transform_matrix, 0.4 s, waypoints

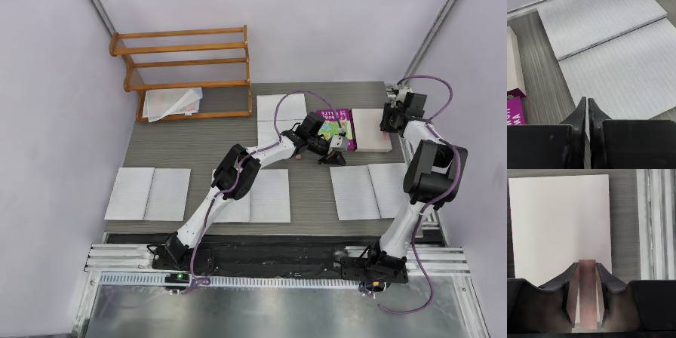R 524 -401 75, 74 -1 -67, -1 -100 0, 17. L 352 -228 68, -28 -92 -29, -95 32 -8, 0. Camera -154 23 949, 47 7 -88, 6 -100 -5
right matrix: 0.667 -0.013 0.745 0.524 -0.012 -1.000 -0.007 -0.401 0.745 -0.005 -0.668 0.075; gripper: 0.017
left matrix: -0.162 -0.946 -0.282 0.352 -0.248 0.316 -0.916 -0.228 0.955 -0.078 -0.286 0.068; gripper: 0.000

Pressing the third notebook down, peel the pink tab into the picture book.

right matrix: 0.672 -0.013 0.741 0.522 -0.014 -1.000 -0.005 -0.401 0.741 -0.007 -0.672 0.075; gripper: 0.011
left matrix: -0.163 -0.946 -0.279 0.351 -0.248 0.313 -0.917 -0.228 0.955 -0.081 -0.286 0.070
